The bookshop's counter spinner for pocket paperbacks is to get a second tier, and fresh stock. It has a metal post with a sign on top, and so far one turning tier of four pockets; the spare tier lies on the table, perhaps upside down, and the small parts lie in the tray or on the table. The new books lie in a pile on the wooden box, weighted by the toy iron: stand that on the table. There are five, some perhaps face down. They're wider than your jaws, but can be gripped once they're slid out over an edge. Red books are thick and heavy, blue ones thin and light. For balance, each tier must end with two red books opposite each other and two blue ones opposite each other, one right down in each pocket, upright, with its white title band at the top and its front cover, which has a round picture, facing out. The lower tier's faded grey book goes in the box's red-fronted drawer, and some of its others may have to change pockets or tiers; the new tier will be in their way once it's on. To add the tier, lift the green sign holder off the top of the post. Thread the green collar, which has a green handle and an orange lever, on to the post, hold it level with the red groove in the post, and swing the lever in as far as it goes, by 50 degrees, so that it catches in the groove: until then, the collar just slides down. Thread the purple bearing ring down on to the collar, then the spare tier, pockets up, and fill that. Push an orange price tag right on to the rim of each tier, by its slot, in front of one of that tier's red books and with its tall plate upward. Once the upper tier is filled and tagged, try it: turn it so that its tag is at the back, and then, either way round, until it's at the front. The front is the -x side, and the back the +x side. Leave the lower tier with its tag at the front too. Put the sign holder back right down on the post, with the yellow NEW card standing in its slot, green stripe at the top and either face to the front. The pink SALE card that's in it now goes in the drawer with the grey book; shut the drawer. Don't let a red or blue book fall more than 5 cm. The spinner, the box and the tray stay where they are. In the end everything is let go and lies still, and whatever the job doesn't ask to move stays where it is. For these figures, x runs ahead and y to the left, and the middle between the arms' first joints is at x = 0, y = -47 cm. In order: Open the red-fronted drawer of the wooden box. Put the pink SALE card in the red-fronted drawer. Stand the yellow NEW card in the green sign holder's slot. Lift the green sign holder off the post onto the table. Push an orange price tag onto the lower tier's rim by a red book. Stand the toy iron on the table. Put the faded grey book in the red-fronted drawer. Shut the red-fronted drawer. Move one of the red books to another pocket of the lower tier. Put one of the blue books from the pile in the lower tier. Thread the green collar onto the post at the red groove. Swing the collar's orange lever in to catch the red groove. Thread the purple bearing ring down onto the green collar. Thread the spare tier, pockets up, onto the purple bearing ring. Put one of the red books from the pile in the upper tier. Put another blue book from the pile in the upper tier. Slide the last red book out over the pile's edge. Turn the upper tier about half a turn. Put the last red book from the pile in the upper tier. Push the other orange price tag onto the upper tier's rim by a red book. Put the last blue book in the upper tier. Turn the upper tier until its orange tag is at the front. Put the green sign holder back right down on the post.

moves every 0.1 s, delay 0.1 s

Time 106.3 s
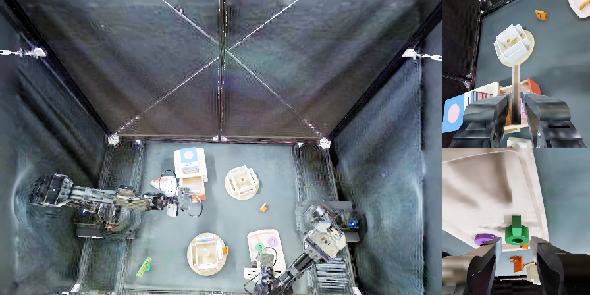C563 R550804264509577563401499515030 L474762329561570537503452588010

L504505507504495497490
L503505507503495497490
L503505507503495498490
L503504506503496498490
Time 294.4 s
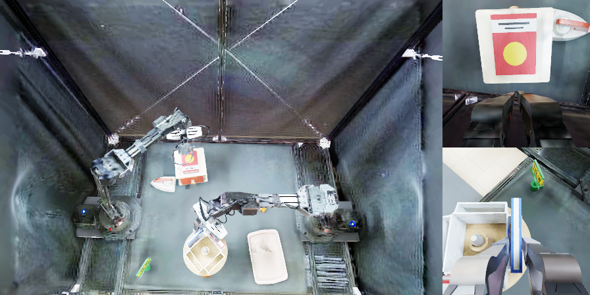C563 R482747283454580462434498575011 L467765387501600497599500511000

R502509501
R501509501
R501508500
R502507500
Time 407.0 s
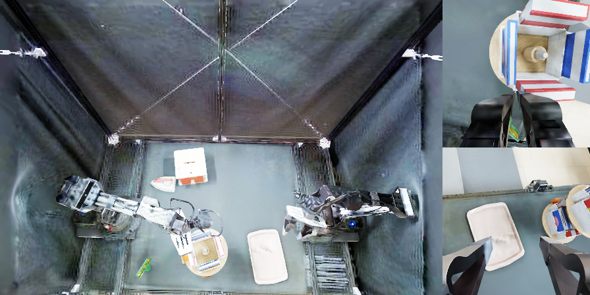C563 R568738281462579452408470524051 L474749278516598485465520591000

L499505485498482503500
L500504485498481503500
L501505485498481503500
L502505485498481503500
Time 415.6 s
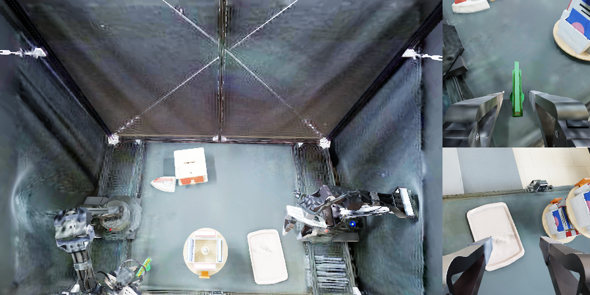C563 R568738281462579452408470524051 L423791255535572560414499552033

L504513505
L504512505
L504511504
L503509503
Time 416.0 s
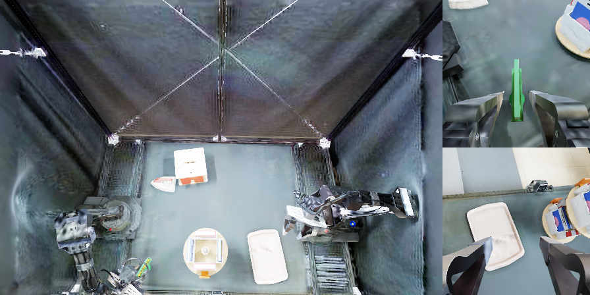C563 R568738281462579452408470524051 L424795256535572560414499552033

L503508504
L503508504
L503509504
L503506503
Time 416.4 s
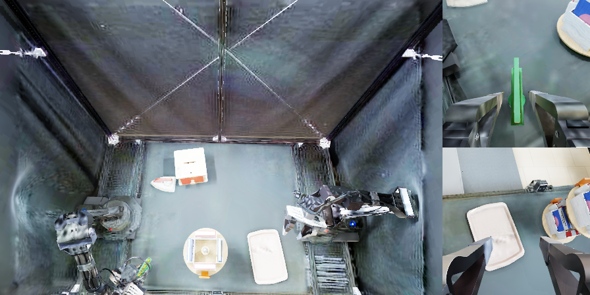C563 R568738281462579452408470524051 L425798257535572560414499552033

L502503502
L502502501
L502502501
L502502501
L501501501
hold
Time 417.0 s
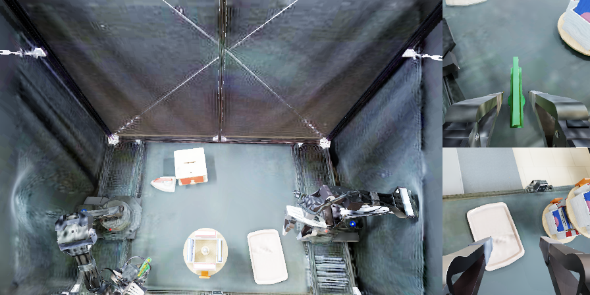C563 R568738281462579452408470524051 L425799258535572560414499551033

L500501501500500500467
L500501501500500500467
L500500500500500500481
L500500500500500500485
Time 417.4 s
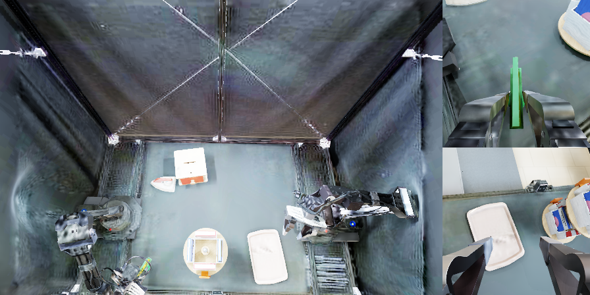C563 R568738281462579452408470524051 L425799258535572560414499551016

L500500500500500500485
L500500500500500500485
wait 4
L500487500
L500474501
L502456500500505500490
L505444498498510500490
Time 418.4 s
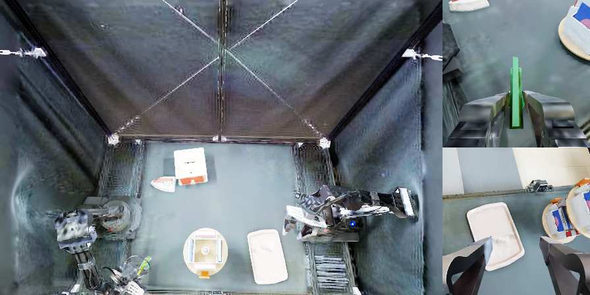C563 R568738281462579452408470524051 L425795259535571561414498552015

L512436497497514499490
L517432498498516498490
L523432500498517498490
L526432501498517498490
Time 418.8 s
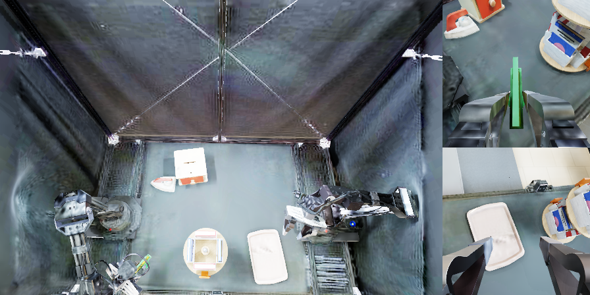C563 R568738281462579452408470524051 L429775260544571554425497566015

L532433503497516498490
L536435504497516498490
L540437505497516498490
L542439505497516497490
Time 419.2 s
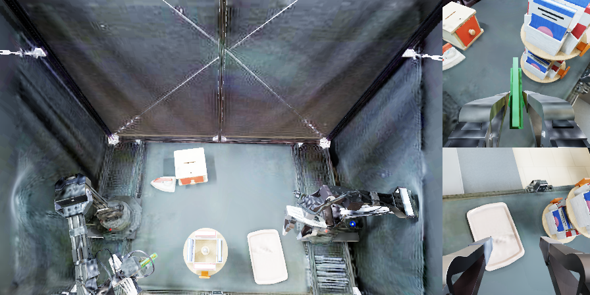C563 R568738281462579452408470524051 L440754262554572543441496581015

L546441506497516497490
L548442507497517497490
L551445508497517497490
L554447508496517496490
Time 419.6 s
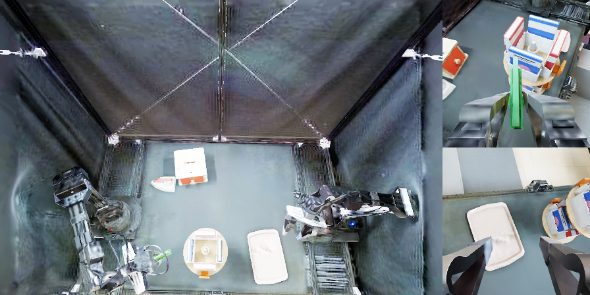C563 R568738281462579452408470524051 L455737265561573531459495591015

L549457507496514497490
L544465506496512497490
L541472504497511497490
L530480501497508497490
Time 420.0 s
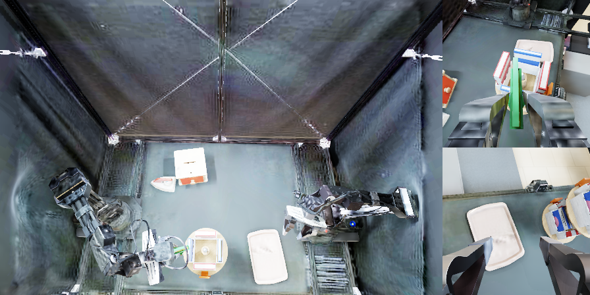C563 R568738281462579452408470524051 L471725269565573519476497597015

L531488501497508497490
L535495501498511497490
L539499503498511497490
L530496503498508496490
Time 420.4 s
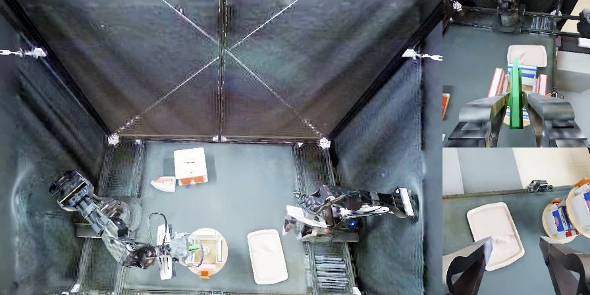C563 R568738281462579452408470524051 L482725271567573511487497599015

L519501499498507496490
L511505496498507497490
L508511497499507498490
L507509499499505498490
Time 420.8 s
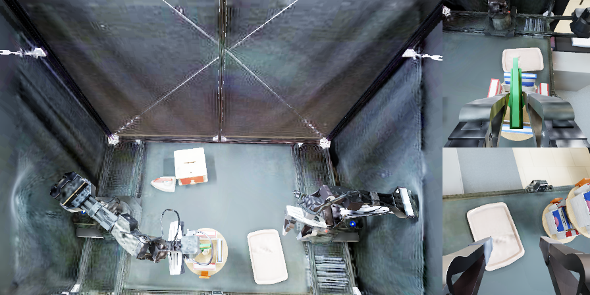C563 R568738281462579452408470524051 L488729271568573505494498600015

L505505499499505497490
L504501498499504497490
L504499499498504497490
L504497499498504497490
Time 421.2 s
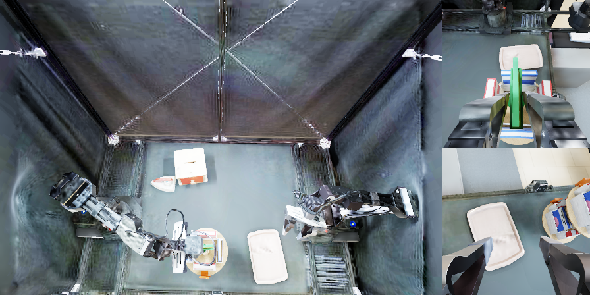C563 R568738281462579452408470524051 L490734271568573503498498600015

L504498499499503497490
L503497499499503497490
L502495498499503497490
L502492498498502496490
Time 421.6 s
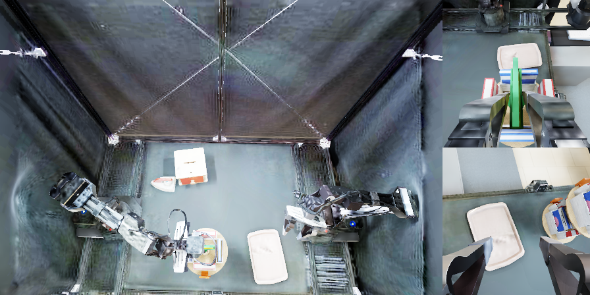C563 R568738281462579452408470524051 L491737272568574501501498600015

L502490498498502496490
L501489498499501497490
L501489499499501497490
L501488499499501496490
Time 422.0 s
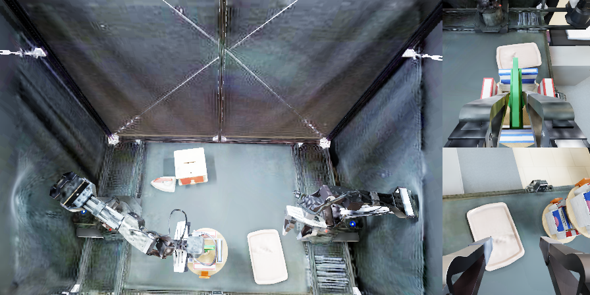C563 R568738281462579452408470524051 L491738272568574500502498600015

L502489499499501497490
L501492499
L501495499
L501496499
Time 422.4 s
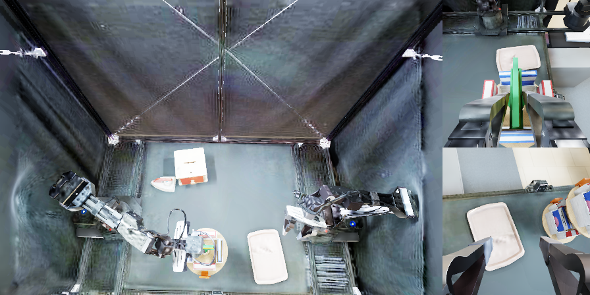C563 R568738281462579452408470524051 L491736271569572499502499600015

L501497499
L501498499
hold
hold
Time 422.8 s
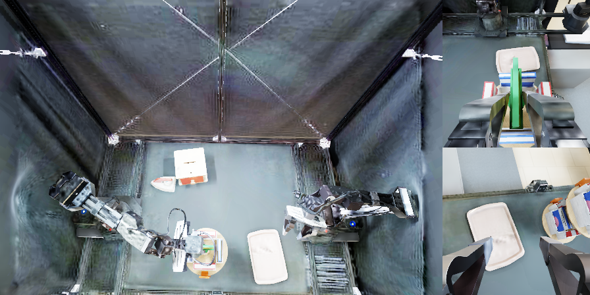C563 R568738281462579452408470524051 L491735271570572499502499600015

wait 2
L500504500
L500507500
L500510500501500502490
L499511501
L499514501
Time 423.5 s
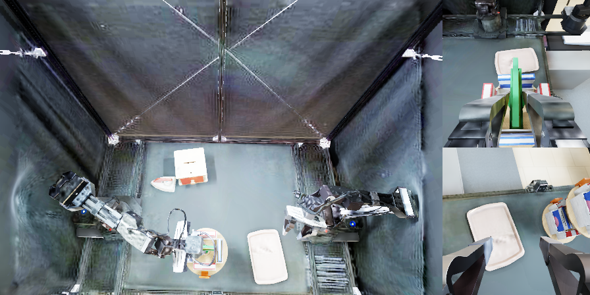C563 R568738281462579452408470524051 L491735271570571498503500600015

L499517501
L499516501
L499517501
L499518501
L499516501
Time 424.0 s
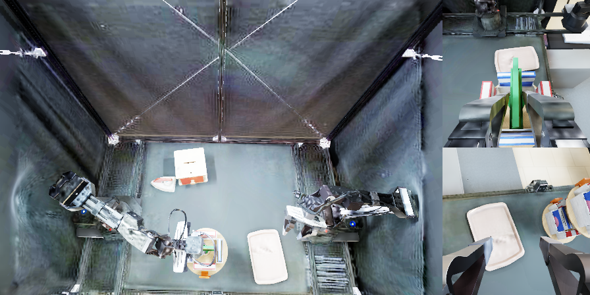C563 R568738281462579452408470524051 L491737271570571498503500600015

L499517501
L499518501
L499518501
L499517501
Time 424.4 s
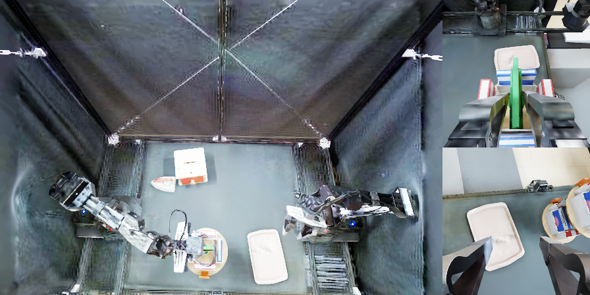C563 R568738281462579452408470524051 L491739271570571498503500600015

L500517501501500501490
L499515501
L499513501
L499510501
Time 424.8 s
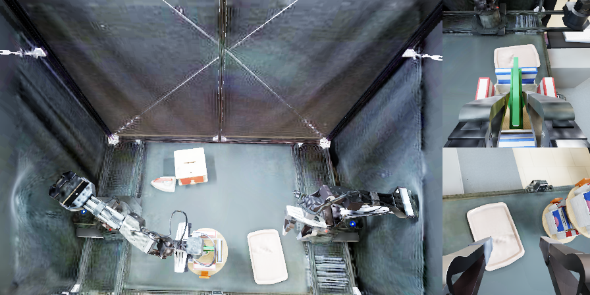C563 R568738281462579452408470524051 L492742271570571498503499600016

L499509501
L499509500
L499507501
L499505501
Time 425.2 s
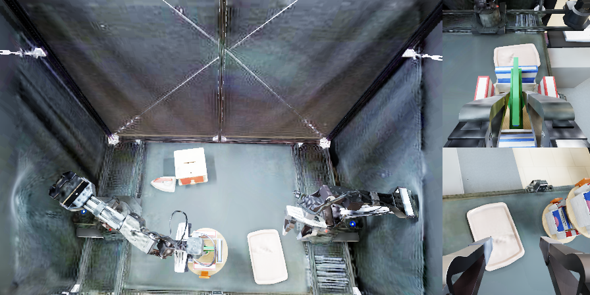C563 R568738281462579452408470524051 L491743271570571498503499600016

L499504500
L500503500
L499504501
L499503501
L500500500
L500500500500500500490
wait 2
L500500500500500500517
L500500500500500500517
L500499500500500500513
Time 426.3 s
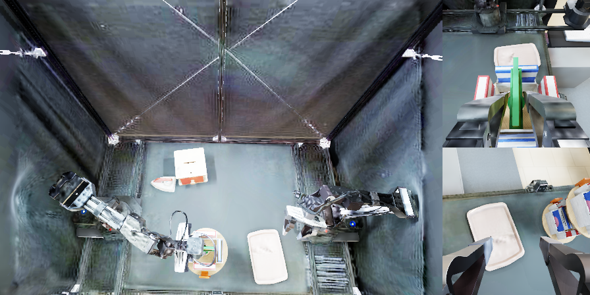C563 R568738281462579452408470524051 L491743271570571498503499600024

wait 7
L500498499
L500498499
hold
L492490500
L483481500
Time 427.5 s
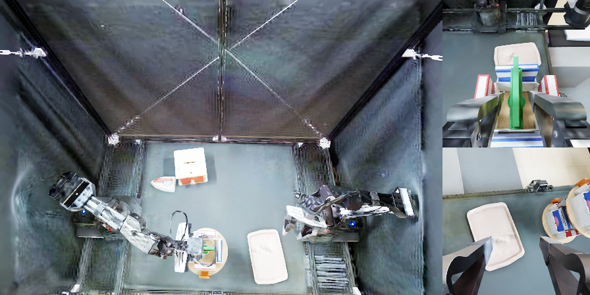C563 R568738281462579452408470524051 L491744271570572499503499600031

L478470500
L478463498
L481455503499501501500
L482450508500500504500
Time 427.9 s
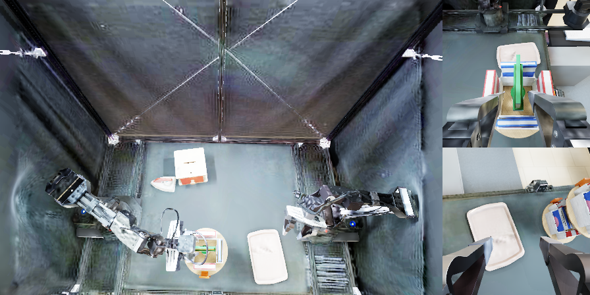C563 R568738281462579452408470524051 L484735272569572499502499600031

L478464517499500505500
L473484525499499506500
L470495530499499506500
L470507529500499506500
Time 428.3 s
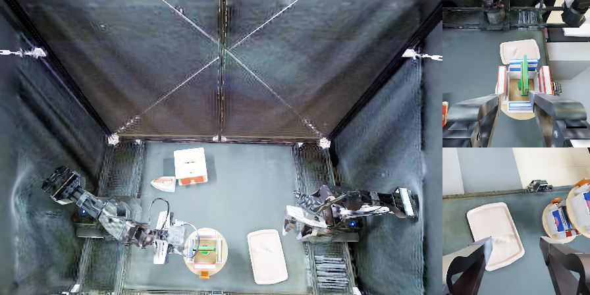C563 R568738281462579452408470524051 L476724277565576498503500600031

L470517528501500507500
L471521527501500508500
L480516518501500506500
L481518518501499505500
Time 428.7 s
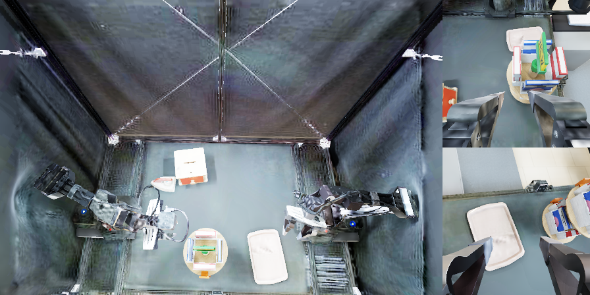C563 R568738281462579452408470524051 L466726287560580498503500600031

L478523520501500507500
L474525524501500508500
L482520517501499506500
L482521517500500506500
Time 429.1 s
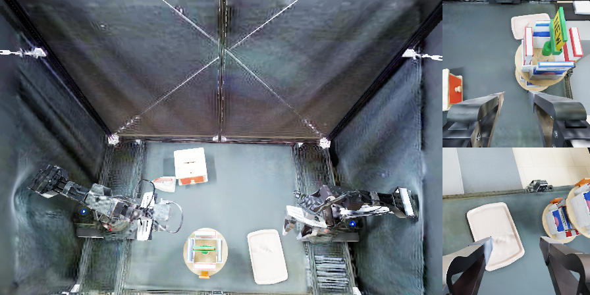C563 R568738281462579452408470524051 L458732294555583499502500600031

L478524519500501507500
L476526523500499508500
L482521516501499507500
L484518513501500506500
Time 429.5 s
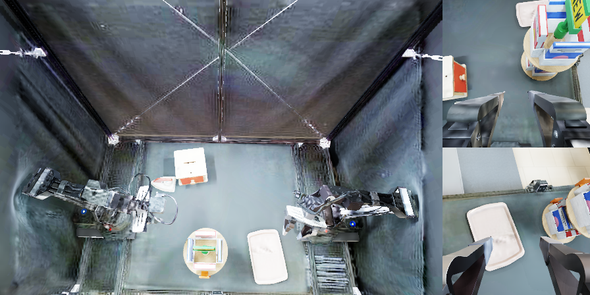C563 R568738281462579452408470524051 L451737301551586499502500600031

L485516512501500506500
L486515513500499505500
L489514511500500505500
L491513508500500505500
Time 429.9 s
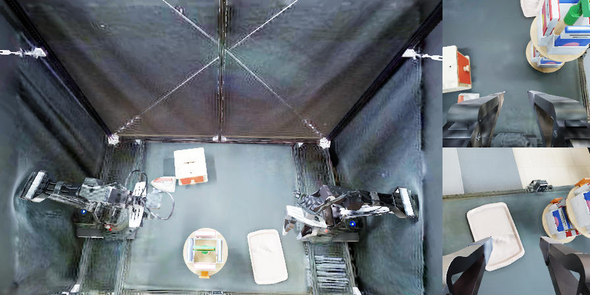C563 R568738281462579452408470524051 L446741305548588499502499600031

L493512506500500505500
L493511505500500504500
L494510504500500504500
L494510504500500504500
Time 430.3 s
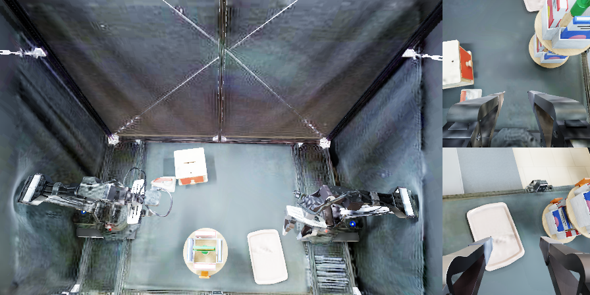C563 R568738281462579452408470524051 L443742308546589500502499600031

L495510505500500504500
L496509503500500504500
L498509502500500503500
L500508499500501503500
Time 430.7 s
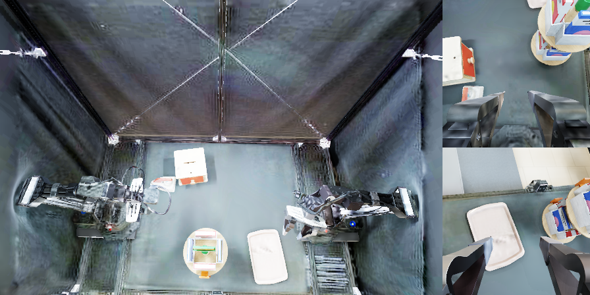C563 R568738281462579452408470524051 L442743309545589500502499600031

L500507499
L501507499
L501507499
L501506500
L500504500
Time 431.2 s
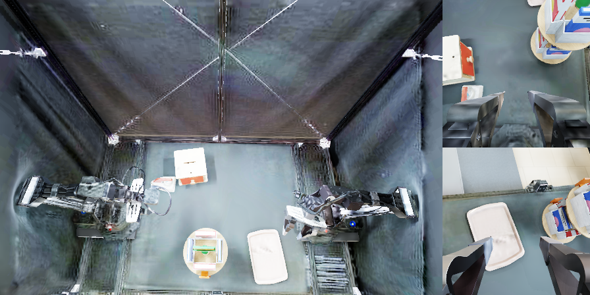C563 R568738281462579452408470524051 L442744309544590500502499600031

L500502500
hold
hold
hold
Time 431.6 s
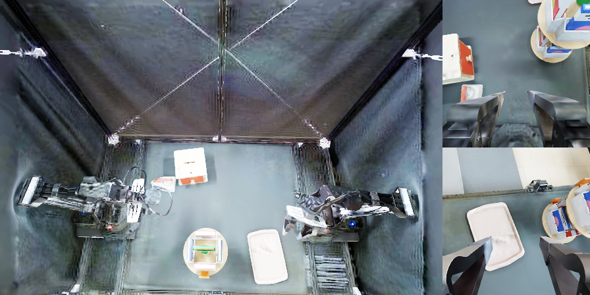C563 R568738281462579452408470524051 L442745309543590500502499600031

hold
hold
hold
hold
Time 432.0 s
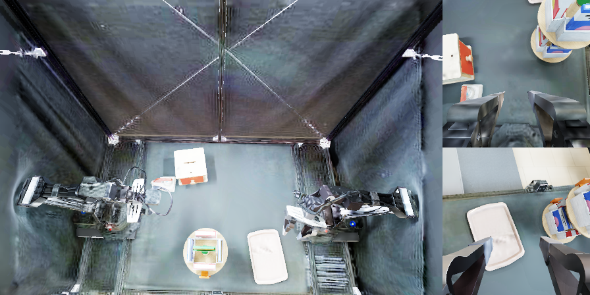C563 R568738281462579452408470524051 L442745309543590500502499600031

hold
hold
hold
hold
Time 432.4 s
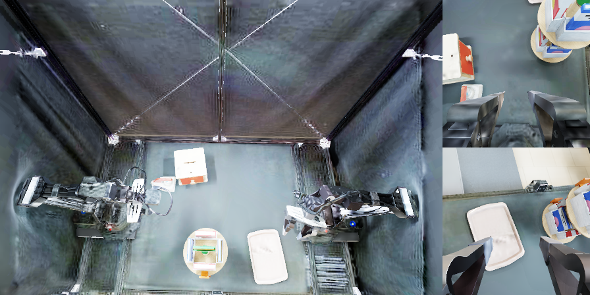C563 R568738281462579452408470524051 L442745309543590500502499600031

hold
hold
hold
hold
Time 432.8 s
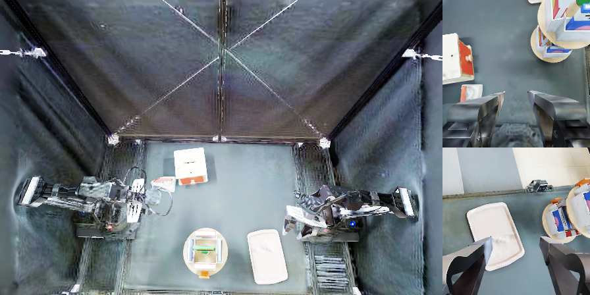C563 R568738281462579452408470524051 L442745309543590500502499600031

done
